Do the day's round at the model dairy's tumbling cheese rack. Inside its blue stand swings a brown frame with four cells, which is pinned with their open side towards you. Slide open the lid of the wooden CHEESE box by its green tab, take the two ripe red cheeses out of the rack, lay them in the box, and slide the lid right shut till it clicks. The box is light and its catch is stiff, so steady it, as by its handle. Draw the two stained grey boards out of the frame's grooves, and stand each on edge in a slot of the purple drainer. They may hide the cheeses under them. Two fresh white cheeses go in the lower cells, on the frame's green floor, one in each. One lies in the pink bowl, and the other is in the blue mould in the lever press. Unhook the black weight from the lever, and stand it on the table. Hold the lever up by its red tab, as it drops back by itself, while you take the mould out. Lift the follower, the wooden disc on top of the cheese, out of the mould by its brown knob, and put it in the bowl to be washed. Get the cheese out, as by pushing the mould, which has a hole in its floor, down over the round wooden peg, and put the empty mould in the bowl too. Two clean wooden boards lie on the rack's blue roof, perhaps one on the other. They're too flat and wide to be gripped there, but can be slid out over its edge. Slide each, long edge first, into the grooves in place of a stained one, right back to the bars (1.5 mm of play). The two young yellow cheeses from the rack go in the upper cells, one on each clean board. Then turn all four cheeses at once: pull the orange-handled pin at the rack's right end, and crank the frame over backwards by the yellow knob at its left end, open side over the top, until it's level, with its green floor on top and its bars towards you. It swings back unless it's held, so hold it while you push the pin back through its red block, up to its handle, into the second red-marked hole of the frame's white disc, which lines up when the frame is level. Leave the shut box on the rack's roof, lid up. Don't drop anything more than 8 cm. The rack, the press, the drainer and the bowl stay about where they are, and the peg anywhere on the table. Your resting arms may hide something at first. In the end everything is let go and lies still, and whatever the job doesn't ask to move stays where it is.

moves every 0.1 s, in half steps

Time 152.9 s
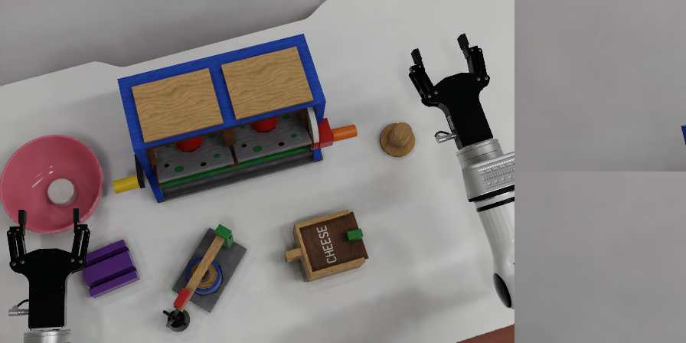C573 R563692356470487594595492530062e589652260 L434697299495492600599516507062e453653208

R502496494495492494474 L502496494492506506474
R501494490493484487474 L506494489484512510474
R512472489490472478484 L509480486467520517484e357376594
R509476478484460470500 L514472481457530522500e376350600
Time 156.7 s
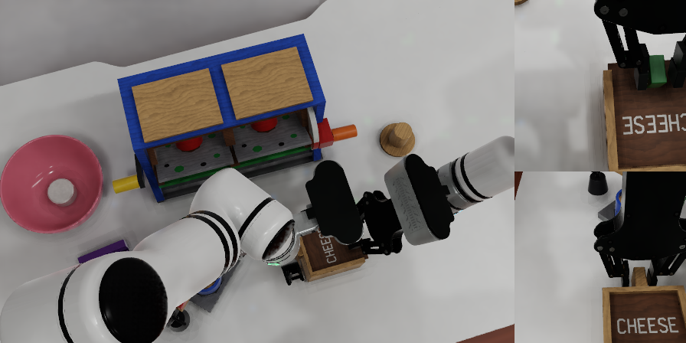C573 R534722294445582484471500596017e566604292 L514728289517598505529500404018e474606260

R500500500500500500478 L500502500502500501477
R500500500500502500489 L497500501502500501489
R500500500500502500489 L497500501500500500489
R503500499500500500489 L499500502500500500489
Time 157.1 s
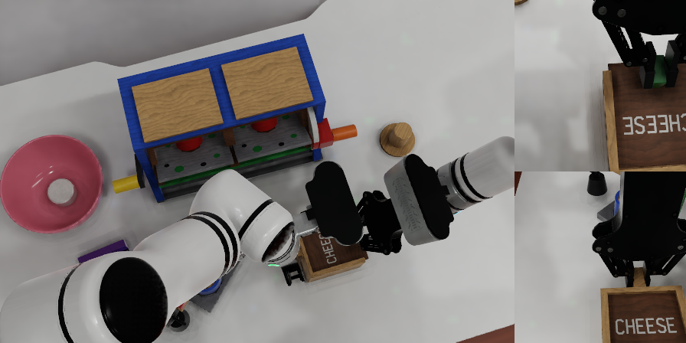C573 R534722294445582484471500596012e566605292 L514728289517598505529500404012e474606260

hold
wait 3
R513500504
R527500508
R543500511
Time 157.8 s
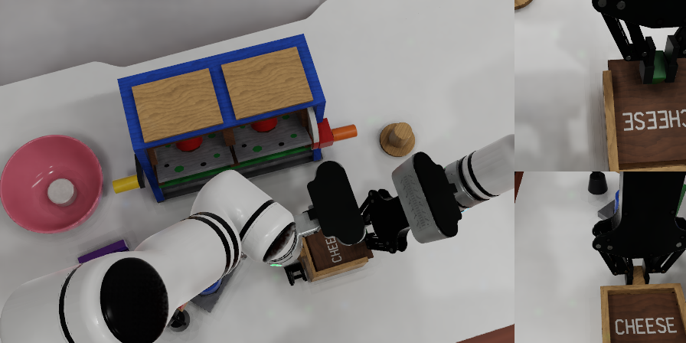C573 R536721295444581483471500596012e569605292 L515728289519598506529500404012e474606260

R552502516 L492502500
R557504518 L485502500
R546500514 L491500501
R534500511 L491500501
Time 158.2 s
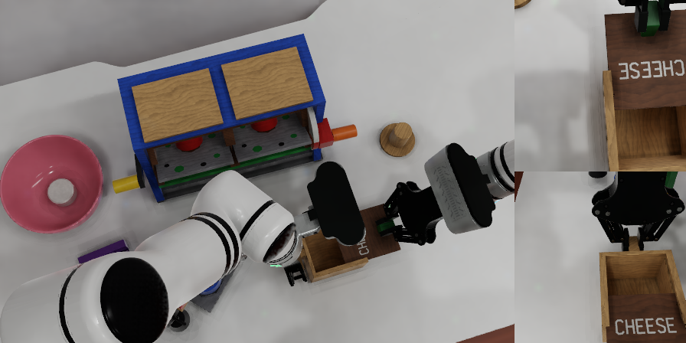C573 R546721298445582484471500596012e574607293 L515728289518598505529500404012e474606260

R522500509 L493500502
R511500506 L493500502
R505500504 L493500502
L495500503
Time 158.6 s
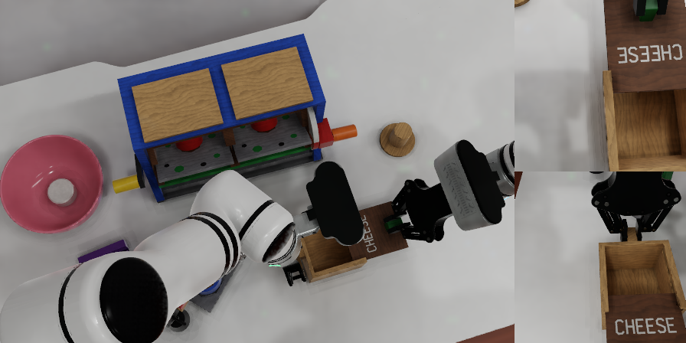C573 R548721299445582484471500596012e576607293 L514728289518598505529500404012e474606260

hold
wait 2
R500500500500500500517 L497500501499502502517
R500500500500500500517 L497500501499502502517
R500500500500502500513 L503500499500500500513
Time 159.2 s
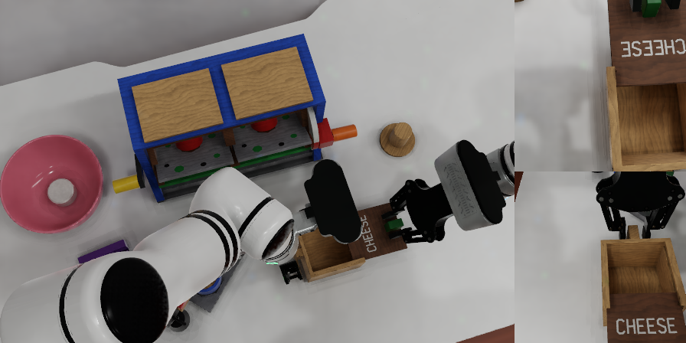C573 R549721298445582484471500596026e576607293 L513729289516599505529500404026e474606260

L505500497
L504500501
R497500503 L504500501
L505500497
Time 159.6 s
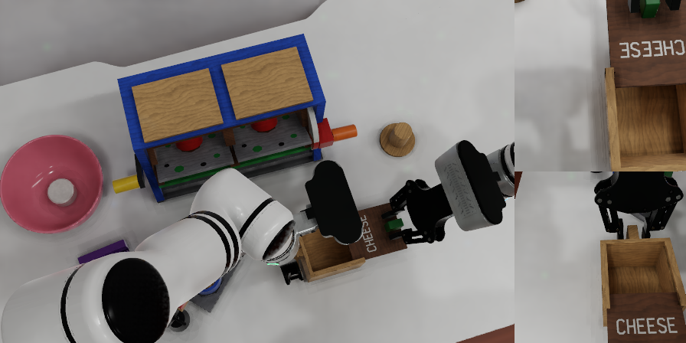C573 R549721298445582484472500596027e576607293 L513729289517598505529500404028e474606260

R507486504 L501482498
R517472505 L497466497
R531456516501512503500 L481446515508486496523
R537446522501524504500 L469436526515474492523
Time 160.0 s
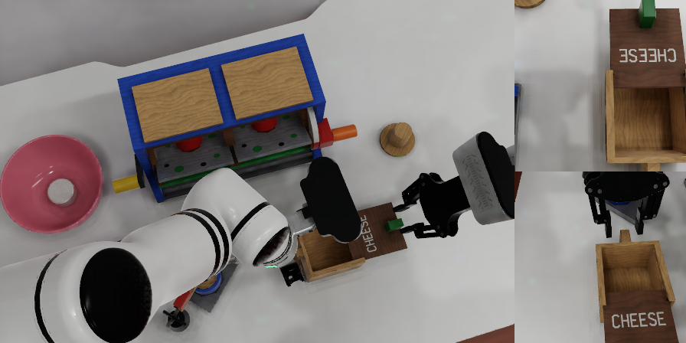C573 R552716300444582486475500597027e578603294 L513723288518598506533500406036e472600260

R539444535501542504500 L453440542524462491514
R537448543502556507500 L450448551529450486500
R536452545503560509500 L452450552529450486500
R539452544501560509500 L457448551529450486500
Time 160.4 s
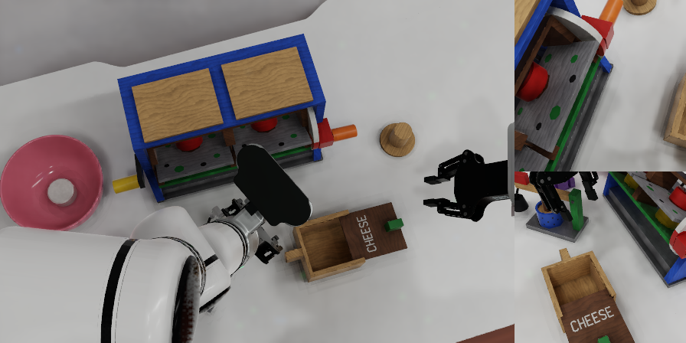C573 R560704308439578511516498599027e588592294 L501711298519592534569512428050e484582259

R536458539500554506500 L458450548529448486500
R531462535502548507500 L453454544529446486500
R523468526502538507500 L452456546529446486500
R521474521501532504500 L451458543528446486500
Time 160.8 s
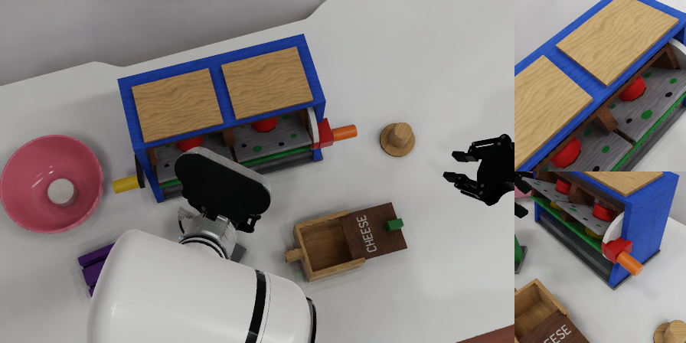C573 R566697314442575531546499589027e594586293 L491701308510580559592515464050e497583256

R514482515501522503500 L451470541528446486500
R509488511501514503500 L454484540528446486500
R503494505499506502500 L463508532525450487500
L468522530523454488500
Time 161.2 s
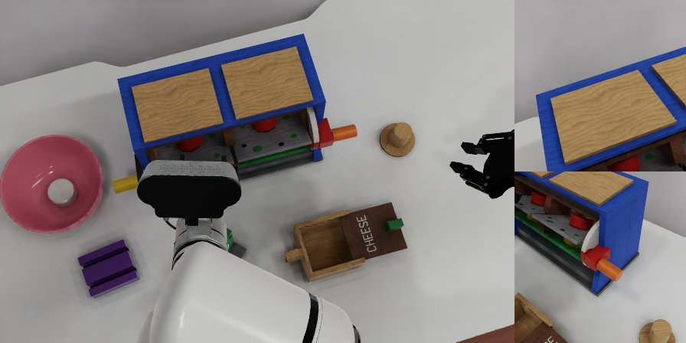C573 R567695316444574536553500585027e595584293 L482699316491567574600508504050e502591254

L473532519518462489500e492558504
L479530514516468490500e476550509
L481522509511476493500
L488516505506484495500
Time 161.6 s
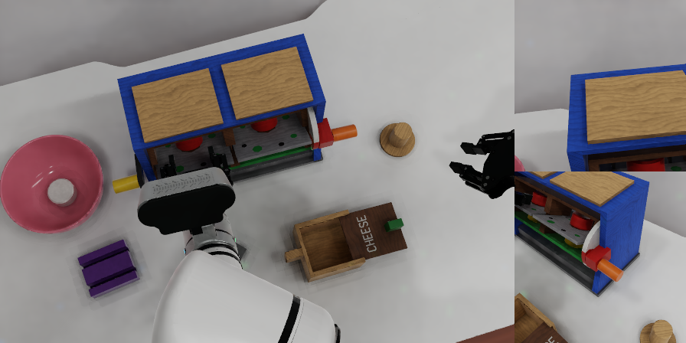C573 R567695316444574536553500585027e595584293 L478704320480560577597501525050e501600255

L493508502503492497500e481512507
L498506499e481506509
L496500501
hold
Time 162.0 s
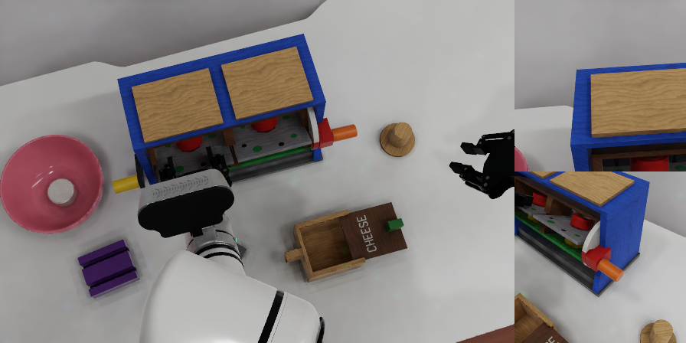C573 R567695316444574536553500585027e595584293 L478705319479560577596500527050e499601256

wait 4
L500510515
L499520529
L492528537e459526510
L487534542e448532511
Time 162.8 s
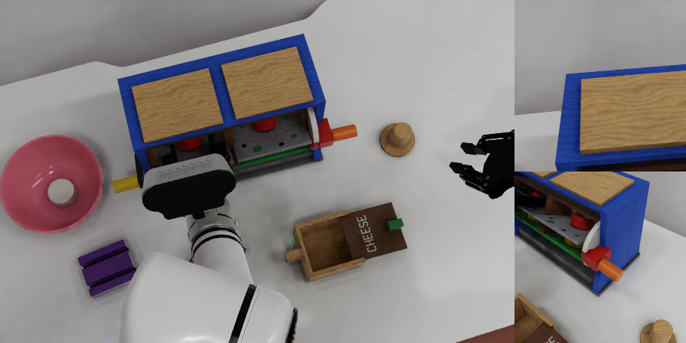C573 R567695316444574536553500585027e595584293 L477708326479560577597501526050e495605257

L483526533
L490518520
L498510508498500499478
L500506500498500499478e487504502
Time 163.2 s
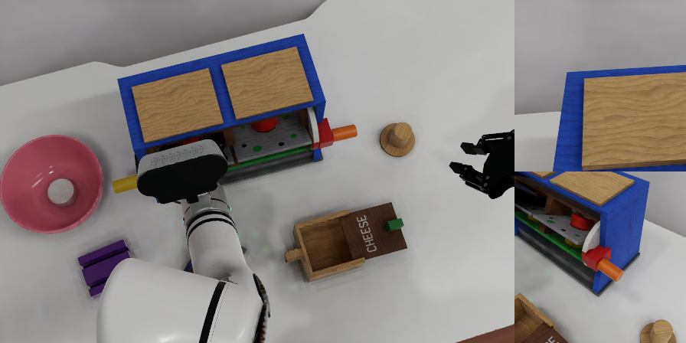C573 R567695316444574536553500585027e595584293 L476711330479560577596500527041e491609257

L498502499500500500486e487502502
L498502499501500498488
L500502500500500500488
L500500500500500500488
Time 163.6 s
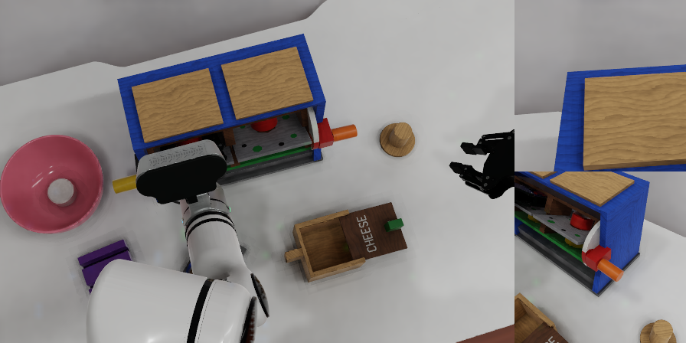C573 R567695316444574536553500585027e595584293 L475711330479560577596500527040e489609258

hold
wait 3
L504490487
L506480475
L514470462
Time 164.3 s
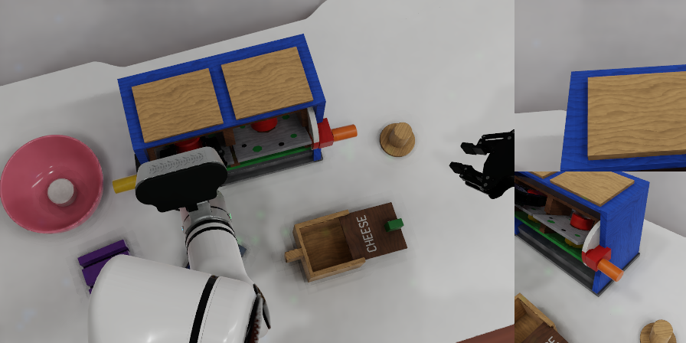C573 R567695316444574536553500585027e595584293 L476709326479560577596499527040e490605258

L516464455e492464506
L525456455496488492490e489448507
L526450458491474482490
L537448470487462475490
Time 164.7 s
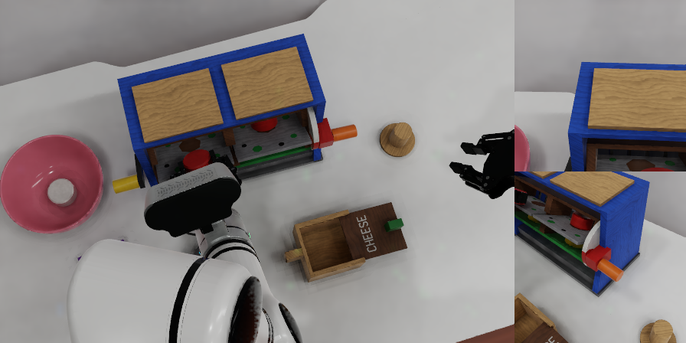C573 R567695316444574536553500585027e595584293 L481701316475567570592494539040e490595259

L541452475483452467490
L551470476482448463490
L552488474482446463490
L558514468482446463490
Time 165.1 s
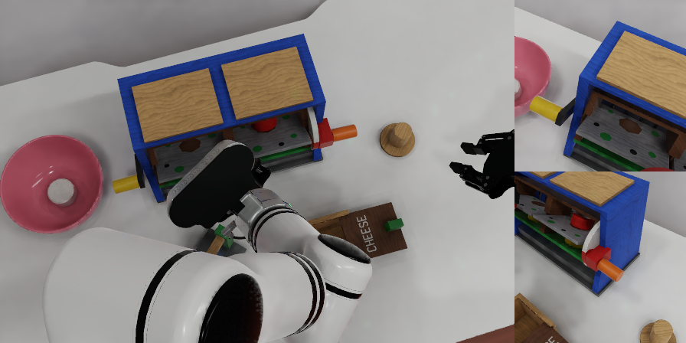C573 R567695316444574536553500585027e595584293 L492697310471582550568481571040e489584258

L559528466482446463490
L557540459480446464490
L557542459478446464490
L557542457478446464490e479554508
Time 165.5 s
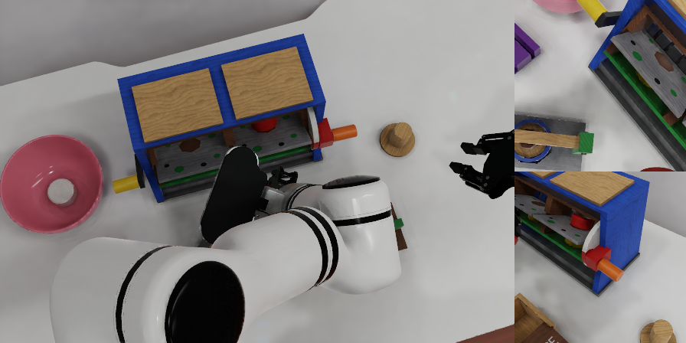C573 R567695316444574536553500585027e595584293 L504704303481594527529479593040e486591259

L556542457477446466490
L556544457479448466490
L557542457479450466490
L552536462480456469490
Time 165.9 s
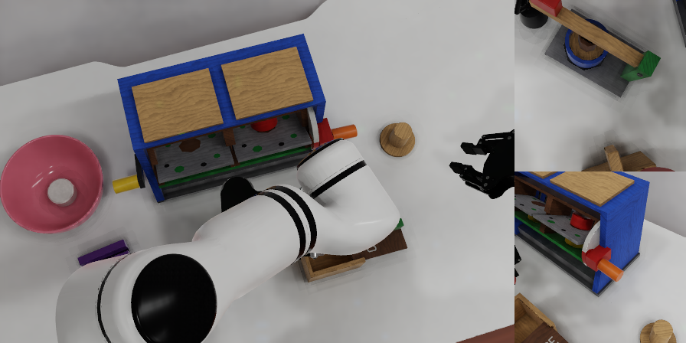C573 R567695316444574536553500585027e595584293 L516712295498600509489491599040e483601260

L543532470485462474490
L529542480491476482490
L519550485493486489490
L509548490495494496490
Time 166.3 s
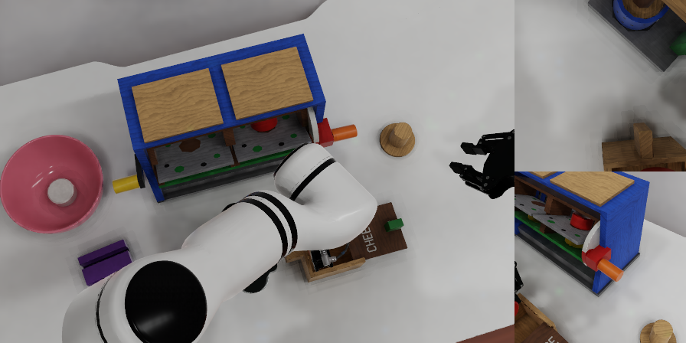C573 R567695316444574536553500585027e595584293 L521720292508600504473499596040e481608259

L506542494
L504532493
L504526493
L501514496500500500514
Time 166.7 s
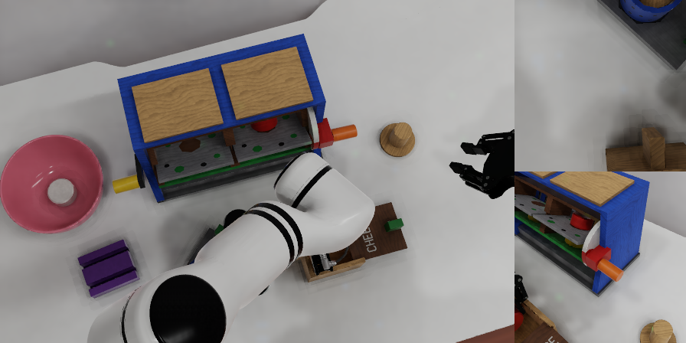C573 R567695316444574536553500585027e595584293 L522726291508600503473499596040e484614257

L501506496498500499509
L499502497498500499505
hold
L501500496
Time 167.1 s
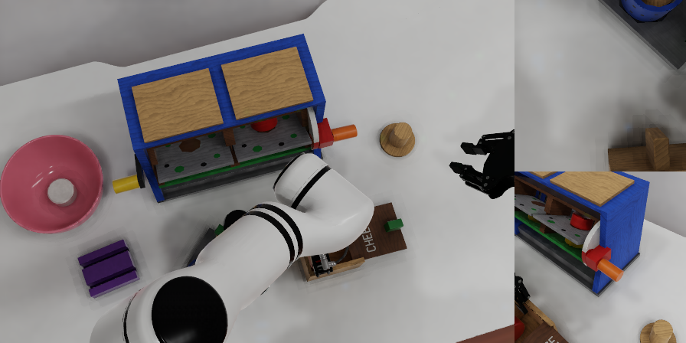C573 R567695316444574536553500585027e595584293 L522727291508600503473500596048e484614257

hold
hold
hold
hold
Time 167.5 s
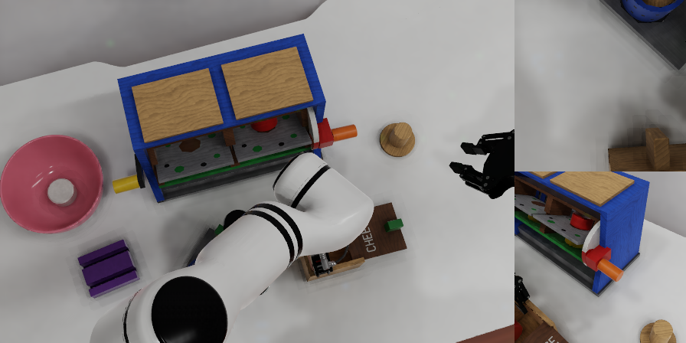C573 R567695316444574536553500585027e595584293 L522727291508600502473500596048e484614257

hold
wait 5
R480500504502508501523 L500486500
R458502508504514501523 L500470500
R417504510505526506513 L477450501509516505500
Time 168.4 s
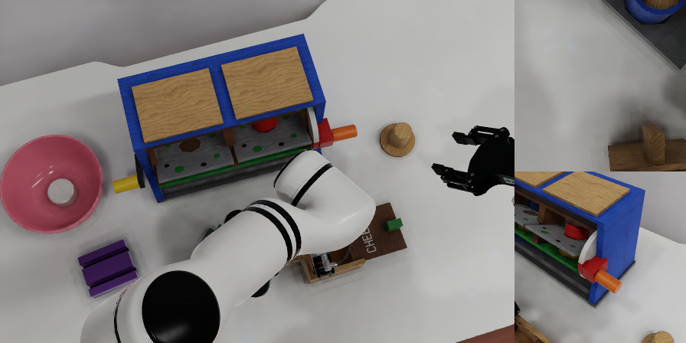C573 R561695318446573543560497580049e591585293 L521723290508600502475500597048e482610258

R393506515505534506500 L454440498513530511500
R377506512504538508500 L425444498520548517500
R376506514506538506500 L415454498526558519500
R377512510506538506500 L409458495525560520500
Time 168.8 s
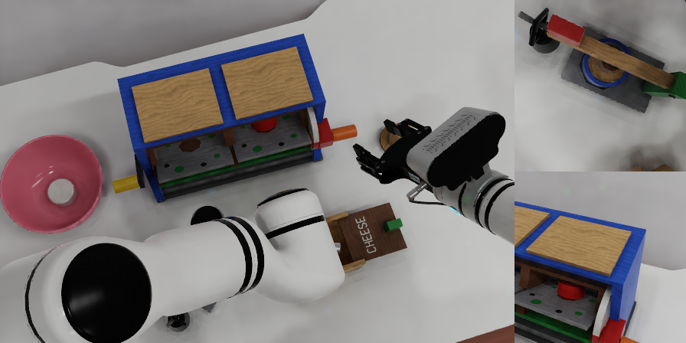C573 R536695323457567561580498560049e571590293 L507714287499599515510486598048e472594260

R377514510507538504500 L413456496523562520500
R388522509507536504500 L416456495523562520500e449444488
R397530507505534504500 L416458493524560518500e440458485
R424538503503528503500 L414464488523560520500
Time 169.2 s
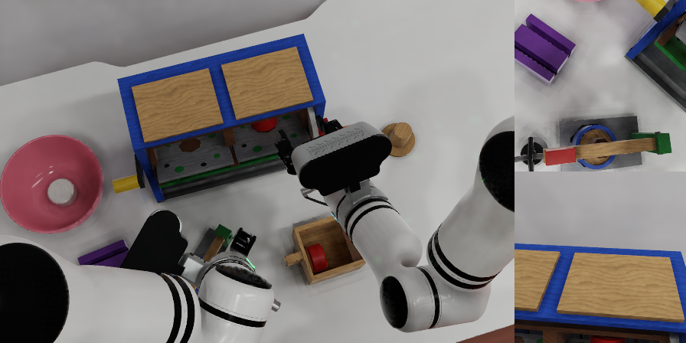C573 R516698327471562573592498538049e550598285 L492706285496595530550476583048e464584258

R440540498503522503500 L412468487523560520500
R466534496502516501500 L414474486521560519500
R475526492499510502500 L411478484521558519500
R489514494 L413484483521558519500
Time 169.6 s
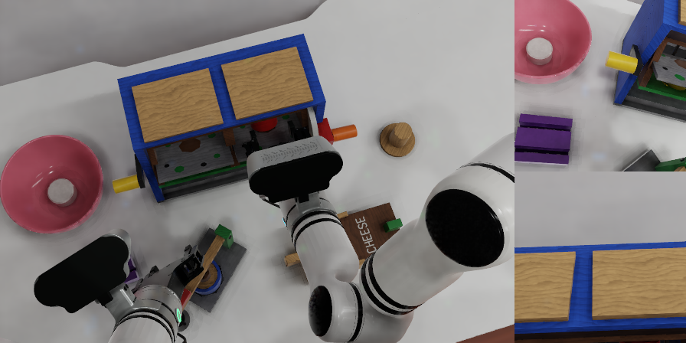C573 R506704328479560577596500526049e542606278 L472700282501587548587476542048e444582250

R498508493 L414488481521556519500
R501504496 L412488481521556519500
R501504496 L410490478521556519500
R501504496e509510505 L410492480519554519500
